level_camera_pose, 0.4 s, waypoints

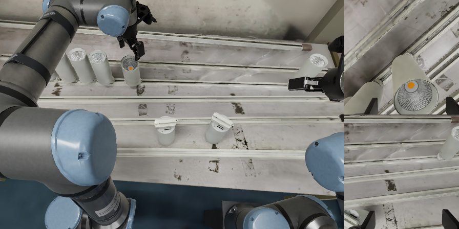R 387 479 310, 6 88 47, 100 -2 -9, 88. L -163 647 581, -9 100 0, 73 6 -68, 88. Camera 892, 1 91 42, 100 -2 0
R597620328506588547600498491088 L459662395491600500573506432088

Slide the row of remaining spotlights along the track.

L458669390492598517572517433088
